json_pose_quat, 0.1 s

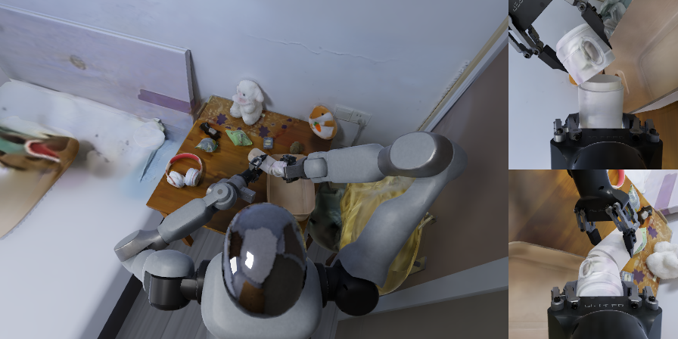R 488 -82 231, 46 34 -82, 83 15 53, 65. L 540 -15 201, 75 -53 -39, -37 14 -92, 66. Camera -113 9 1271, 50 2 -87, 2 -100 -1
{"right": {"position": [0.488, -0.082, 0.231], "rotation": [0.082, 0.583, 0.755, 0.289], "gripper": 0.065}, "left": {"position": [0.540, -0.015, 0.201], "rotation": [0.231, -0.418, 0.720, -0.503], "gripper": 0.066}}

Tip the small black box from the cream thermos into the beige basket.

{"right": {"position": [0.483, -0.100, 0.219], "rotation": [0.062, 0.561, 0.779, 0.272], "gripper": 0.024}, "left": {"position": [0.537, -0.027, 0.195], "rotation": [0.284, -0.369, 0.742, -0.483], "gripper": 0.025}}
